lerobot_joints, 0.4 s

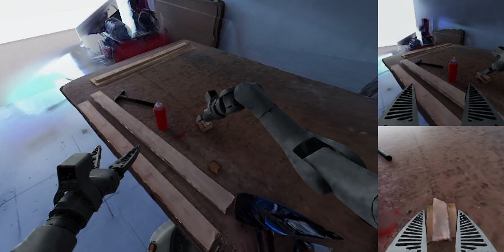R joints -15 -19 -34 -84 56 -66 -27, 681 -62 53, 55 19 -81, 34 -94 0, 72. L joints 127 -4 -7 -163 -5 17 -6, 353 258 238, 93 0 -36, 1 -100 1, 119. Base. Camera 67 24 660, 68 0 -74, 0 -100 0
{"right_j1.pos": -15.5, "right_j2.pos": -18.6, "right_j3.pos": -34.4, "right_j4.pos": -83.8, "right_j5.pos": 55.8, "right_j6.pos": -65.8, "right_j7.pos": -27.1, "right_grip.pos": 60, "left_j1.pos": 127.3, "left_j2.pos": -3.8, "left_j3.pos": -7.4, "left_j4.pos": -163.0, "left_j5.pos": -4.8, "left_j6.pos": 17.0, "left_j7.pos": -5.7, "left_grip.pos": 99, "forward.pos": 0.0, "left.pos": 0.0, "turn_left.pos": 0.0}

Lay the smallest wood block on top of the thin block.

{"right_j1.pos": -16.5, "right_j2.pos": -18.6, "right_j3.pos": -29.6, "right_j4.pos": -90.3, "right_j5.pos": 60.8, "right_j6.pos": -72.3, "right_j7.pos": -33.0, "right_grip.pos": 61, "left_j1.pos": 127.3, "left_j2.pos": -3.8, "left_j3.pos": -7.4, "left_j4.pos": -163.0, "left_j5.pos": -4.8, "left_j6.pos": 17.0, "left_j7.pos": -5.7, "left_grip.pos": 99, "forward.pos": 0.0, "left.pos": 0.0, "turn_left.pos": 0.0}
